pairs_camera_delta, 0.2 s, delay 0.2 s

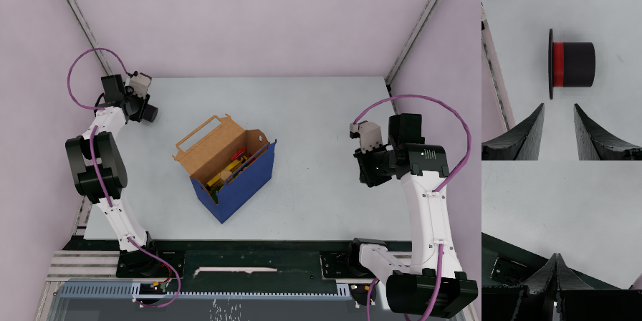R 332 46 811, -18 6 98, 91 -38 19, 0. L -373 -181 1071, 4 -32 95, 91 40 9, 30. Camera 941, -3 -49 -87

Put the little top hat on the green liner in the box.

R: position x=+0 y=+0 z=+0 rotation rx=-0.1 ry=+0.0 rz=+0.0 | L: position x=-9 y=+0 z=-1 rotation rx=-0.5 ry=-1.2 rz=+0.1 grip=+1
